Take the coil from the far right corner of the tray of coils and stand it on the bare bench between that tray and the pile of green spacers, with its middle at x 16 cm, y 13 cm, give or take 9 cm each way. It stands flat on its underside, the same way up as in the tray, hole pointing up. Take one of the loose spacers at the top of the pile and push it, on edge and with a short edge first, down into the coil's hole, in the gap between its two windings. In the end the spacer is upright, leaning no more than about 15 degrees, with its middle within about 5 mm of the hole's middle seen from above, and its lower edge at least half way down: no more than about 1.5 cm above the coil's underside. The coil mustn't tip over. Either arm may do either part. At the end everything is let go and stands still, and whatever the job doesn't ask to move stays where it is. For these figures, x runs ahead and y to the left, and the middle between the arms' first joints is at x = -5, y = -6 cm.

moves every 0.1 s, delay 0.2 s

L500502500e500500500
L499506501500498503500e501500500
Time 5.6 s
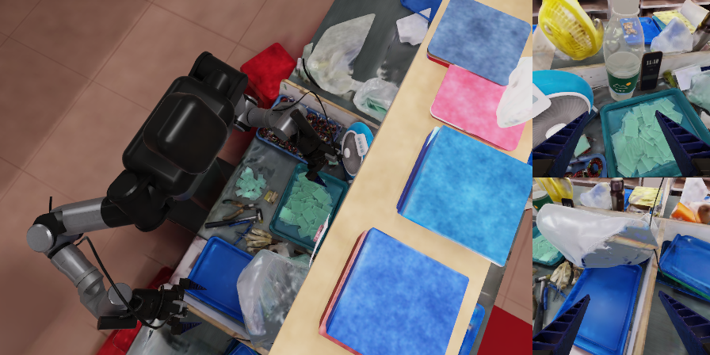C576 R447786213581558491489500401104e349729269 L563787327564557448438498422104e475783389

L497514501501495506500e502500500
L496519501501493508500e503500500
L494524502501491510500e504499500
L494528505502489511500e505499500
L492531506503487512500e505499500
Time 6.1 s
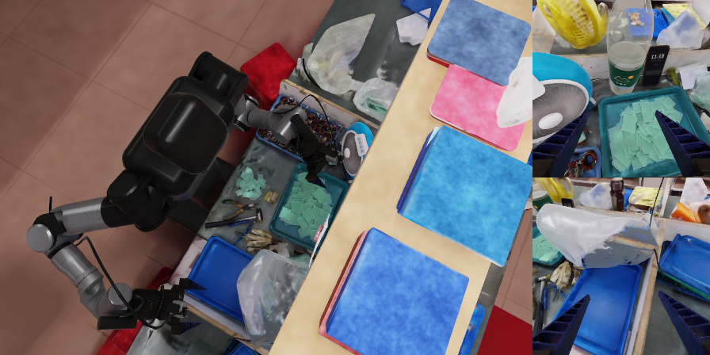C576 R447786213581558491489500401104e349729269 L562794328562564455448491415104e476783389

L491532509504485512500e506499500
L491532511505484510500e506499501
L491531515505482509500e505499501
L490529517505480507500e505499501
L492526519506479505500e505499501
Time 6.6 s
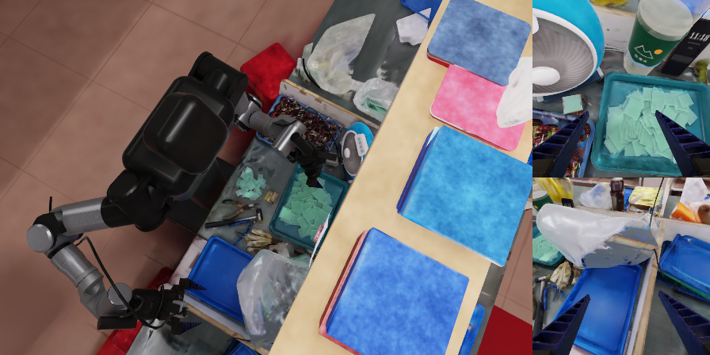C576 R447786213581558491489500401104e349729269 L558810334558578478478489403104e478782390

L492523521506480503500e506499501
L493518522506480500500e505499502
L494514523506480498500e504499501
L495511521505482496500e504499501
L496507520505484494500e504499502
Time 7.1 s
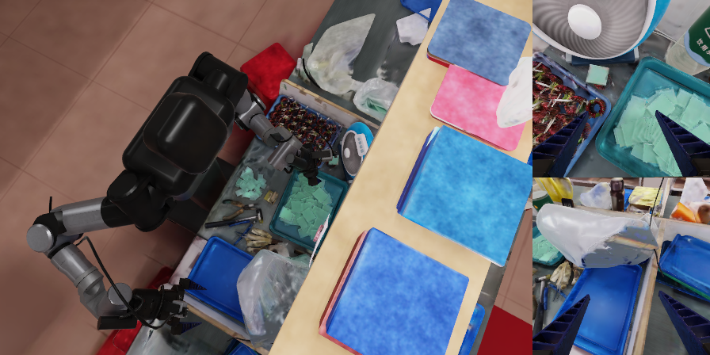C576 R447786213581558491489500401104e349729269 L554820345559580509518498402104e481782390

L497505518504485494500e504499501
L498502515503488494500e503499500
L499500513503491494500e502499501
L499500510502493496500e502499501
L500500506501496498500e502500500
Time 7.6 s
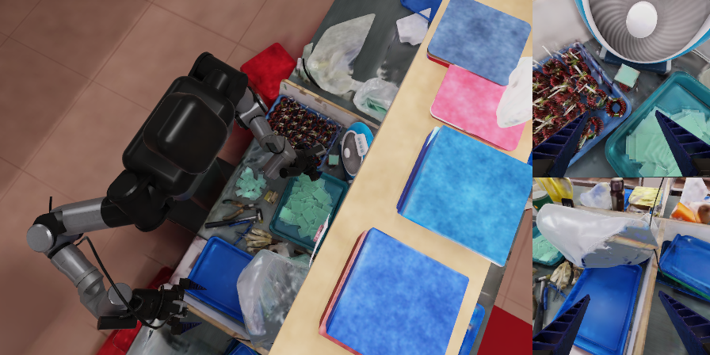C576 R447786213581558491489500401104e349729269 L553822354563572529542500409104e482781391

L500500502e501500500
hold
hold
hold
hold
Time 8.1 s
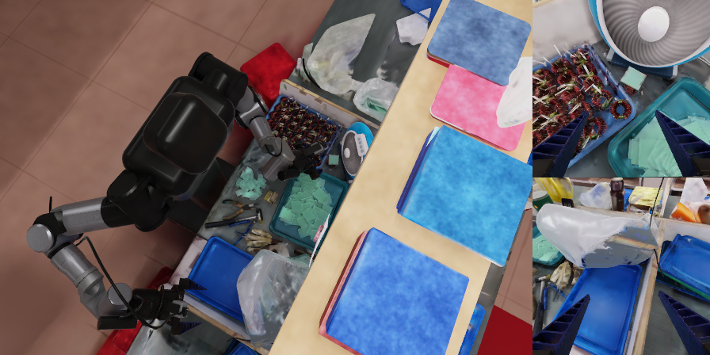C576 R447786213581558491489500401104e349729269 L553822356563571532545500411104e483781390

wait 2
L501502501500498500460
L502505501500497500460
L502506501500496500461
L502506501500496500480
L502506500500496500492
L502506501499497500500
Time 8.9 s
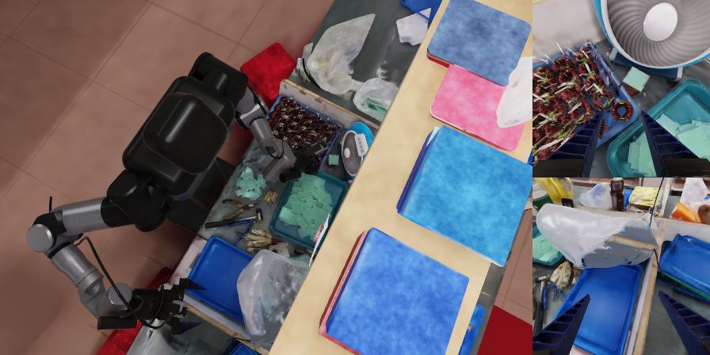C576 R447786213581558491489500401104e349729269 L553825356561571535550500413053e483781389

L502505500499498500500e495502494
L501505501500497501500e496501492
L500507501500496501500
L502506501499496501500
L502506501499496501500
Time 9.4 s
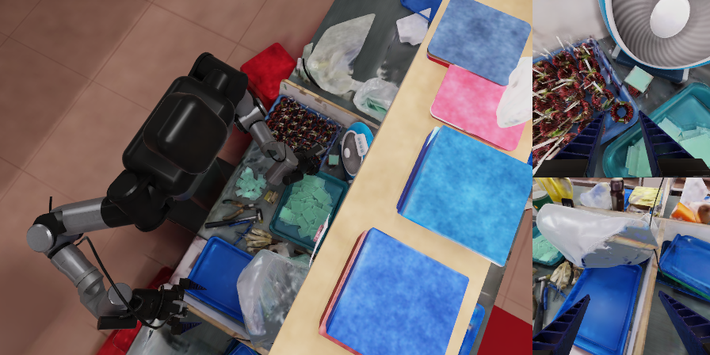C576 R447786213581558491489500401104e349729269 L554827357559571538555500416052e482782386

L502506501499496500500
L502506500500497500500
L502505500500497500500
L501505499
L501506500
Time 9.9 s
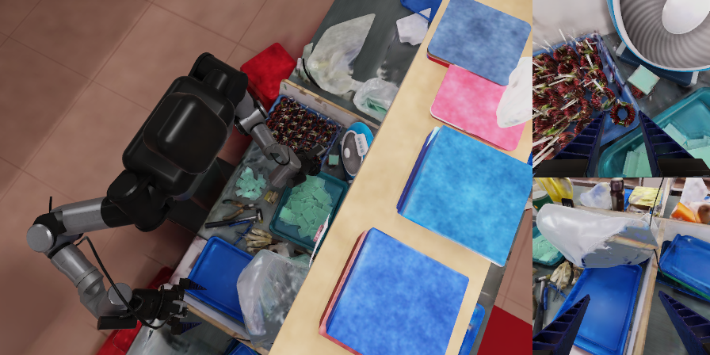C576 R447786213581558491489500401104e349729269 L555830358556572542560500420052e483782384

L500507500e504499504
L500507500e504499504
L500506499
L500507499
L500507499
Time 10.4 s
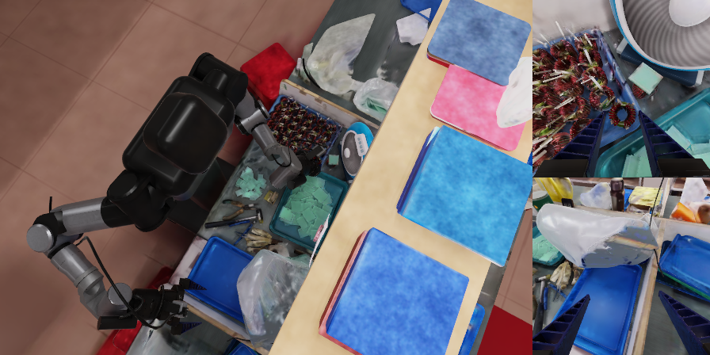C576 R447786213581558491489500401104e349729269 L555833358556572542561500420052e484781384

L499507499
L499506499
L499506499
L499506499e505499504
L499504499500501501480e505499504
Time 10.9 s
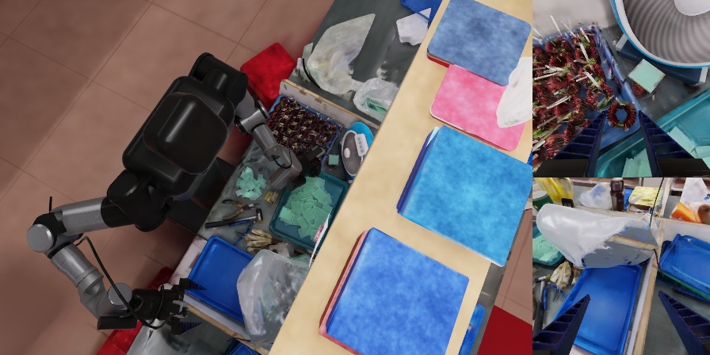C576 R447786213581558491489500401104e349729269 L555836358556572542560500420052e484781384

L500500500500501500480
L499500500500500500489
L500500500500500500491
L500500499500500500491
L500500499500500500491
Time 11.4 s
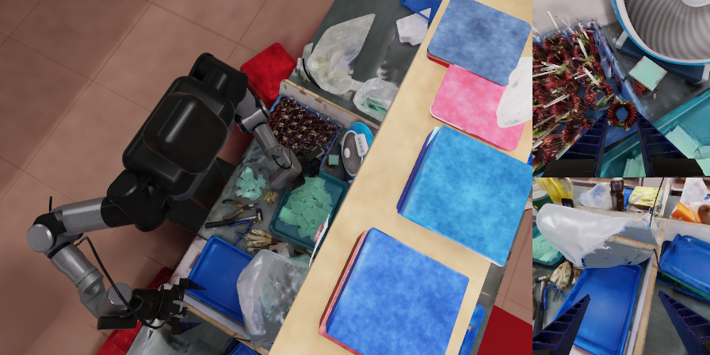C576 R447786213581558491489500401104e349729269 L555837357556572542560500420042e485781387

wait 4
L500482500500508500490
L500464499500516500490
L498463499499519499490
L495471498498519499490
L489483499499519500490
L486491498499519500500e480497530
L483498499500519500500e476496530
